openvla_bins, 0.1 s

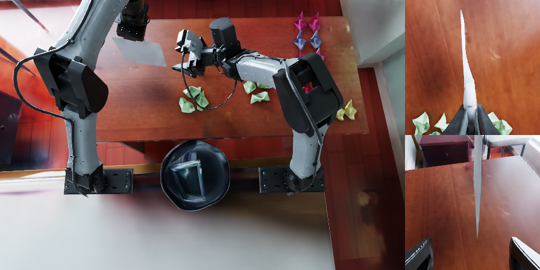R -80 -244 775, -91 -7 42, 16 -97 19, 62. L -198 -291 709, -21 12 97, 15 -98 15, 8. Camera 867, 3 -18 -98

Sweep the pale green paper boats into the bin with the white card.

128 128 128 128 128 128 160 129 128 128 128 128 128 0
